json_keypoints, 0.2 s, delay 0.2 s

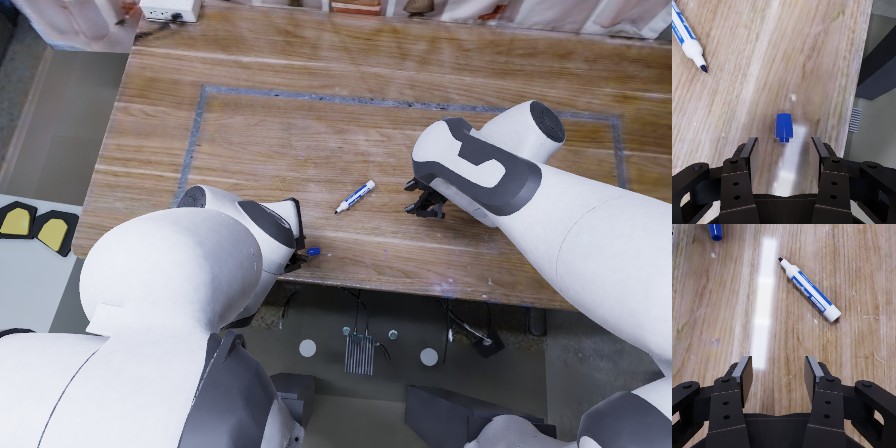R 471 -19 122, -3 41 -91, 100 6 0, 40. L 361 204 60, 9 -40 -91, -97 -24 1, 40. Camera 148 108 934, 30 3 -95, 9 -100 0
{"right": {"points": [474.8, -68.2, 231.5, 441.3, -21.4, 122.0, 501.0, -17.5, 121.8]}, "left": {"points": [350.1, 252.2, 169.7, 331.7, 196.8, 60.8, 389.6, 211.0, 60.0]}}

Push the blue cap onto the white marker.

{"right": {"points": [484.9, -61.9, 226.0, 447.0, -16.7, 117.3, 506.1, -7.4, 117.1]}, "left": {"points": [350.2, 251.5, 161.9, 332.9, 195.1, 53.2, 390.9, 209.4, 52.9]}}
